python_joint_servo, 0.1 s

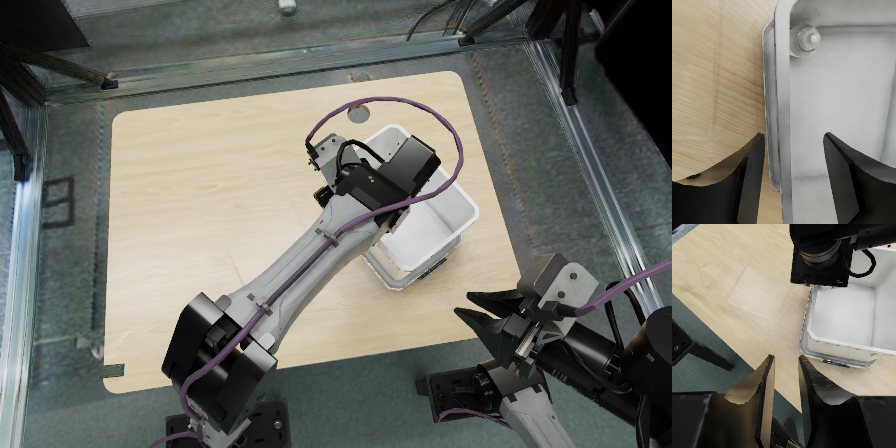R joints 10 27 68 -64 -29 -11, 110 -132 323, 70 62 -36, 66 -75 -2, 19. L joints -48 110 95 -60 -28 -75, 315 -45 132, 50 15 -85, 48 -87 13, 47. Camera 50 35 826, 34 -5 -94, -15 -99 0
right.servo_j([0.180, 0.475, 1.179, -1.125, -0.509, -0.194])
right.gripper.move(0.019)
left.servo_j([-0.834, 1.919, 1.656, -1.048, -0.493, -1.309])
left.gripper.move(0.047)

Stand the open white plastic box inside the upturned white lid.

right.gripper.move(0.020)
left.servo_j([-0.830, 1.926, 1.647, -1.063, -0.485, -1.297])
